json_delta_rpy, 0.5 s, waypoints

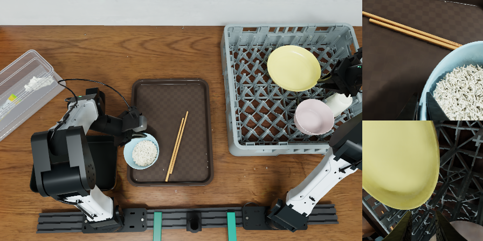R 402 -414 176, 25 43 -87, -57 -66 -49, 20. L 268 165 77, -6 -76 -65, -99 -4 14, 6. Camera 9 46 907, 35 -1 -94, -1 -100 0

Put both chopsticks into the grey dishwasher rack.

{"right": {"position": {"x": -69.3, "y": 157.2, "z": 23.2}, "rotation": {"roll": -12.9, "pitch": 8.2, "yaw": 9.4}, "grip": 0.30}, "left": {"position": {"x": -26.0, "y": 109.3, "z": 66.2}, "rotation": {"roll": -0.9, "pitch": -0.9, "yaw": 20.5}, "grip": 0.00}}
